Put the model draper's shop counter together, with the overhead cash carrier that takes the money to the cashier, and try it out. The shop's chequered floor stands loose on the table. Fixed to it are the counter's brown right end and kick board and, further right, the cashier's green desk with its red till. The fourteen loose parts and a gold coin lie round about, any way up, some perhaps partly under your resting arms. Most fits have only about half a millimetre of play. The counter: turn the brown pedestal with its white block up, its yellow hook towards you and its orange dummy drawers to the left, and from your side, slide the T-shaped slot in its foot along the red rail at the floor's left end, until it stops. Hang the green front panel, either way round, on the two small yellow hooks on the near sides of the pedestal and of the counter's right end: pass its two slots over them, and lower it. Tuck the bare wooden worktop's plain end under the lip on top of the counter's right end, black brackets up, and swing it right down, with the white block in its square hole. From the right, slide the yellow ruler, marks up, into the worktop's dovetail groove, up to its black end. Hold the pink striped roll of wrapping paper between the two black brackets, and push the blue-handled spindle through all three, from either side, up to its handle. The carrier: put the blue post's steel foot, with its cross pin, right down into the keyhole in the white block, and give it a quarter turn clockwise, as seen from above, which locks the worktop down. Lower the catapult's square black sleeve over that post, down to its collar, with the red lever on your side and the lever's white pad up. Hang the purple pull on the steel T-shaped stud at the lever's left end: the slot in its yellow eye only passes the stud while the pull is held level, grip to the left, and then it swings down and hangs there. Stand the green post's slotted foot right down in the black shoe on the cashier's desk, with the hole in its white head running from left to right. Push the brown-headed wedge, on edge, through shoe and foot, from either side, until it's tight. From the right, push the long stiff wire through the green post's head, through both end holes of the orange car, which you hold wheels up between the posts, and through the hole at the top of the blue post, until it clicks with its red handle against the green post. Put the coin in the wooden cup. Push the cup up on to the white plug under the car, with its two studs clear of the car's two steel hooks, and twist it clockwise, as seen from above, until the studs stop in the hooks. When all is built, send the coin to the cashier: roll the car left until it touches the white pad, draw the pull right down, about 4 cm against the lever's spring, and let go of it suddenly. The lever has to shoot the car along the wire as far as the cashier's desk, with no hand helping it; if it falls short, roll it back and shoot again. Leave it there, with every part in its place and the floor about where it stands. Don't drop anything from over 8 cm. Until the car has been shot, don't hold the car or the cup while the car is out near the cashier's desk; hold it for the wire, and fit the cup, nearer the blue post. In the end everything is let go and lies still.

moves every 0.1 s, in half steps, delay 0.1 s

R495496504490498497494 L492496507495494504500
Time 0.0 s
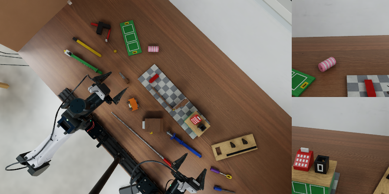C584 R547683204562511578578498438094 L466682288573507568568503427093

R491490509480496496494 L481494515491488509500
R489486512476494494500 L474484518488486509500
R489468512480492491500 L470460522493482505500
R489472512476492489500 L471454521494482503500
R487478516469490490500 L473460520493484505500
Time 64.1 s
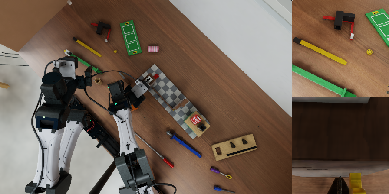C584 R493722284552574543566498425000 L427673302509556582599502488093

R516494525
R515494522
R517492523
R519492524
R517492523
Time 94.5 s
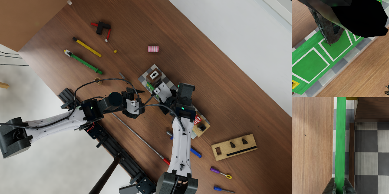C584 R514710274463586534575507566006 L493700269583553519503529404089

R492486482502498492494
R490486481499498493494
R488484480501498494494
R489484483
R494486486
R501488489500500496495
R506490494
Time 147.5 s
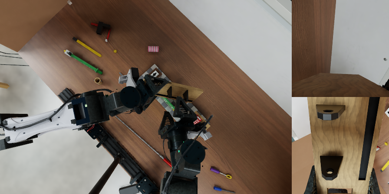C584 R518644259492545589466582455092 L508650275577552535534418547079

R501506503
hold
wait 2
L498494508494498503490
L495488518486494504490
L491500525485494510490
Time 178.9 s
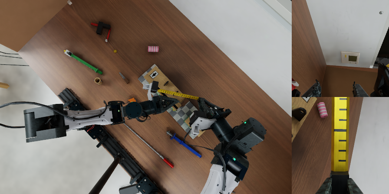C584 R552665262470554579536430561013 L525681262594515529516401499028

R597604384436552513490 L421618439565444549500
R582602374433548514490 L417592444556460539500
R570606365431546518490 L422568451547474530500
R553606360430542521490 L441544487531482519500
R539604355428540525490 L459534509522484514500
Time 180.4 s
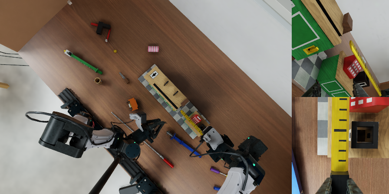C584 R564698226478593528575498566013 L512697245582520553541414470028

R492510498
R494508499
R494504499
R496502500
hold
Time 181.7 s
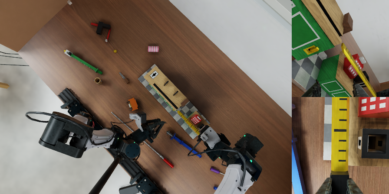C584 R562700226474593526574502567013 L512697246582520553541414470028

R501494510
R504494509
R505494507
R506494506
R506494506
R506494506
R506494506
R506494506
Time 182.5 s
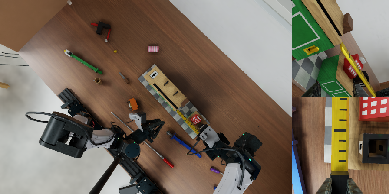C584 R561700227474593526574502567013 L512697246582520553540414470028

R504494505
R504494505
R504494505
R504494505
R505494503
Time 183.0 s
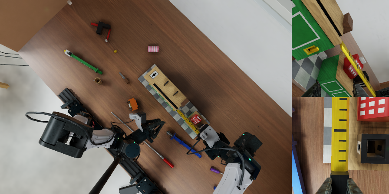C584 R561700227474593526575502566013 L512697246582520553541414470028

R505494503
R504496502
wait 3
R501498503
R499498506
R496498507
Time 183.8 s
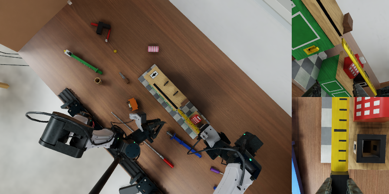C584 R562699228475593527575501567013 L512697246582520553541414470028

R494500506
R496502503
hold
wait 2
R495506497
R490510497496502503490
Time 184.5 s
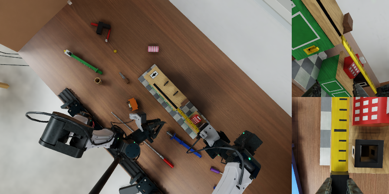C584 R561699229476593527574500567013 L512697246582520553541414470028

R485514494495502504490
R484516491494502506490
R481514497495502504490
R479514500495502504490
R479512505
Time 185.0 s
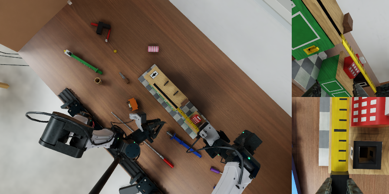C584 R561699229476593527574500567013 L512697246582520553541414470028

R477508508498502504490
R476504514
R500500500500500500490
hold
hold
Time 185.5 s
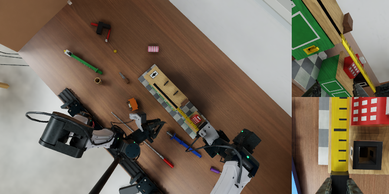C584 R561699229478594525574500567013 L512697246582520553541414470028

hold
hold
hold
R500500500
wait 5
R507500495
R512500491
R515500490500498500490
R517502489
R519502485
R517504486
R511504483496500503490
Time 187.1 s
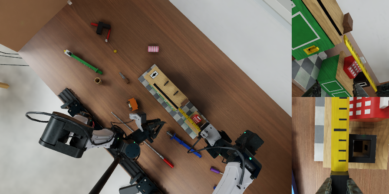C584 R564699229479594526574498567013 L512697246582520553540414470028

R504504480494500503490
R503504481494500503490
R503504486
R504504488
R502506488
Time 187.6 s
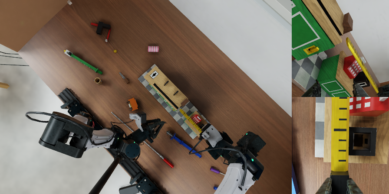C584 R564699228478594526574499567013 L512697246582520553540414470028

R502506488
R502506488
R503506490
R504504493
R502502496
hold
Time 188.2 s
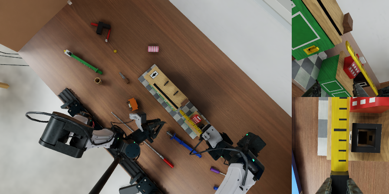C584 R564699227477594525574501567013 L512697246582520553540414470028

hold
hold
R496500503
R493500510
R488500514
R487500516
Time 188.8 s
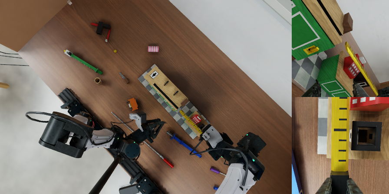C584 R565699226477594524574501567013 L512697246582520553540414470028

R483500518
R484500517
R487500511
R492500507
R495500504
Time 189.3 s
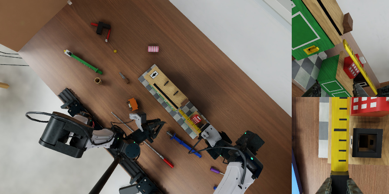C584 R563699227477594524574501567013 L512697246582520553540414470028

R494500506
R494500506
R494500506
R494500506
R494500506
R494500506
R495500504
R496500503
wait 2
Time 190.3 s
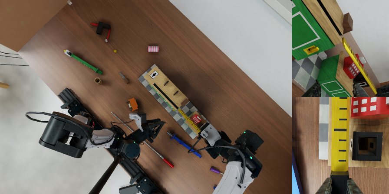C584 R563699228477594524574501567013 L512697246582520553540414470028

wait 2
R496500503
R494500503
R493500505
R493500505
R494500503
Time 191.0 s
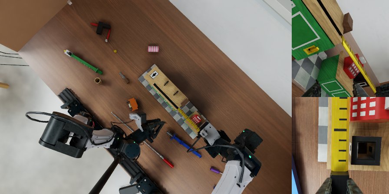C584 R562699229477594524574501567013 L512697246582520553540414470028

R496500503
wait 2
R494504499
R488508496498500504490
R485512494
R483510498
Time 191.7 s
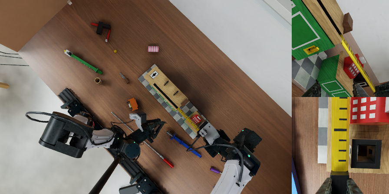C584 R562700229477594524574501567013 L512697246582520553540414470028

R480508503
R479502509
R479498514500500500490
R481494519
R500500500500500500490
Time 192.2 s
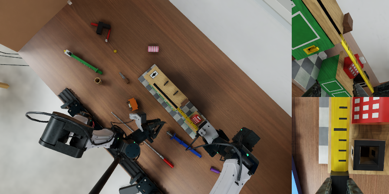C584 R562701229478595522574502567014 L512697246582520553540414470028

hold
hold
hold
R499500502500500500490
R500500500
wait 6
R507498495
R513496489499500497490
R518496487
R519494485
R523494483498498495490
R527492483
R520492484
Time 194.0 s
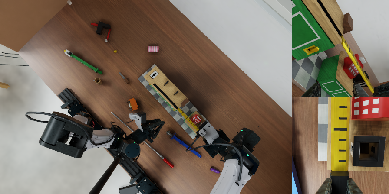C584 R563701228479595522574501567014 L512697246582520553540414470028

R516490483496500495490
R513490484496500495490
R514490487
R515490490
R515490490
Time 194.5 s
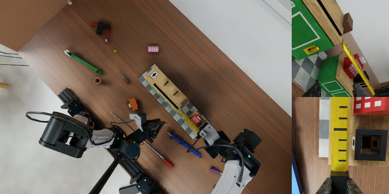C584 R563701227479595521574502567014 L512697246582520553540414470028

R515490490
R515490490
R513490493
R508492498
R503494499
R501496498
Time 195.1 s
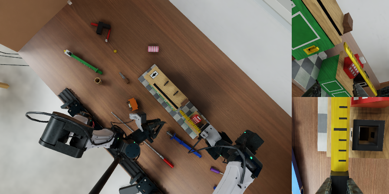C584 R565700226481596520574501567014 L512697246582520553540414470028

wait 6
R491500504
R482502508499500502490
R478504511
R476508510
R475510509
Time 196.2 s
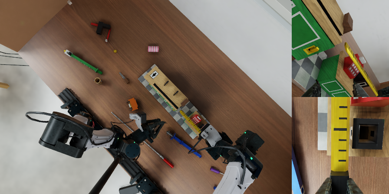C584 R565700226481596520574501567014 L512697246582520553540414470028

R474510506
R478512504
R486508504
R494504506502500501490
R494504506
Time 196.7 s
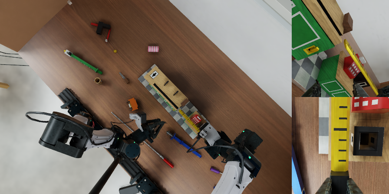C584 R563699227481596520574501567014 L512697246582520553540414470028

R493504505
R493504505
R493504505
R493504505
R493504505
R491504504
R490506501
R490506501
R490506501
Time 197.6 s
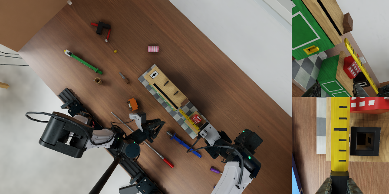C584 R564699227482596521574499567014 L512697246582520553540414470028

R495504502
R496502500
R499500502
R499500502
R496500503
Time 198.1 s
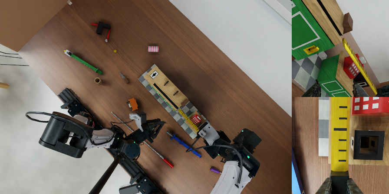C584 R563699228481596521574500567014 L512697246582520553540414470028

R494500503499500502490
R493500505
R493502508
R496500507
R500500504
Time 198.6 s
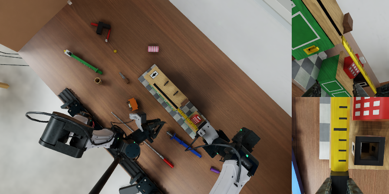C584 R562699228481596521574501567014 L512697246582520553540414470028

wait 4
R500502504
R501502507
R496502512
R494502515
R491502518
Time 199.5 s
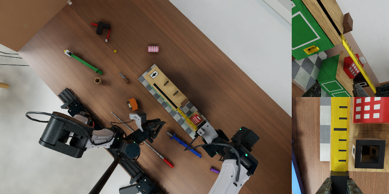C584 R561699229480596520574501567014 L512697246582520553540414470028

R487502520
R500500500
hold
hold
hold
hold
hold
R500500500500500500490
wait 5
R506500494
R512500491
R517500486
R517500484
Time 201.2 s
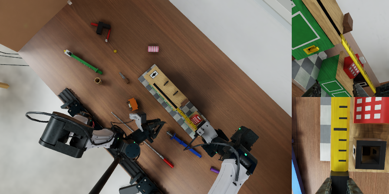C584 R561699229481596520574501567014 L512697246582520553540414470028

R520500484499498497490
R522502485
R521502482
R521502482495502497490
R518502483
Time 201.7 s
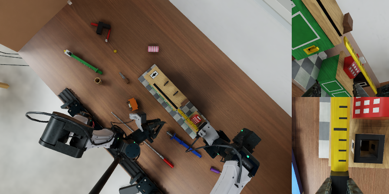C584 R563699228481596521574500568014 L512697246582520553540414470028

R517502486
R516502488
R516502488
R516502488
R515502492
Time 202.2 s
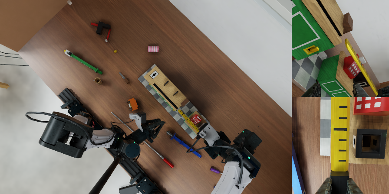C584 R563699227480596521574501567014 L512697246582520553540414470028

R511504492
R507506495
R505508496
R502506496
R501506498
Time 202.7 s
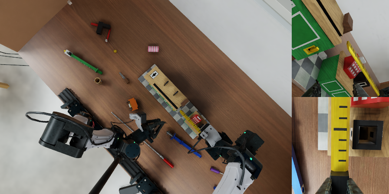C584 R565699226482596520574500567014 L512697246582520553540414470028

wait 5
R491500504
R483498507
R479498509
R477498508
R473496508
R474496506
